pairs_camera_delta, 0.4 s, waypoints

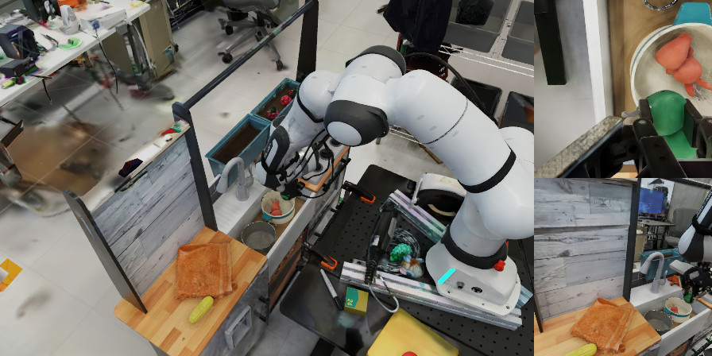R 67 56 1430, 5 63 77, -83 -40 39, 29. Camera 1267, 0 -66 -75

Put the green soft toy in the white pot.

position x=-10 y=+43 z=+70 rotation rx=+1.1 ry=+0.0 rz=+0.9 grip=-28
